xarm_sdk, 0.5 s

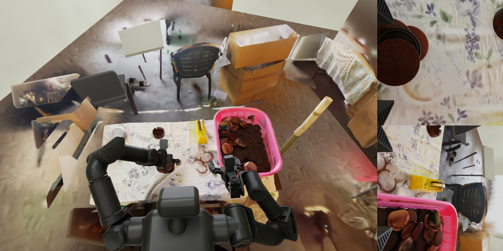R 375 -234 281, 82 11 -57, 15 -99 2, 108. L 446 77 83, 24 -2 -97, -8 -100 0, 108. Camera -130 -41 1348, 57 -2 -82, -4 -100 -1
right.set_servo_cartesian([375.2, -234.3, 281.3, 177.8, -55.5, 10.5])
right.set_gripper_position(850)
left.set_servo_cartesian([446.3, 76.9, 82.9, -180.0, -14.0, -4.8])
left.set_gripper_position(850)

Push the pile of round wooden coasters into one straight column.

left.set_servo_cartesian([463.8, 80.6, 52.0, -179.6, -8.4, -0.2])
